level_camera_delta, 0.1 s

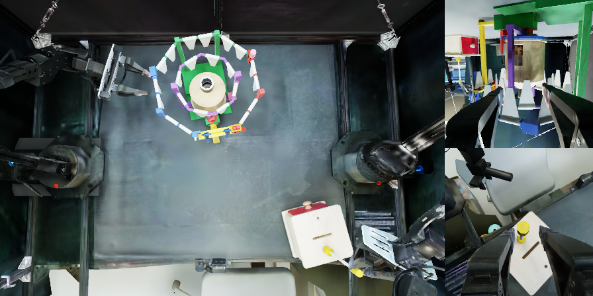R 313 574 -213, -34 71 -62, -88 0 47, 28. L -204 716 249, 91 35 -20, 20 4 98, 46. Camera 857, 2 100 9, 100 -2 0

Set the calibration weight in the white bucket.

R501505495500499499501 L500500500500500500501
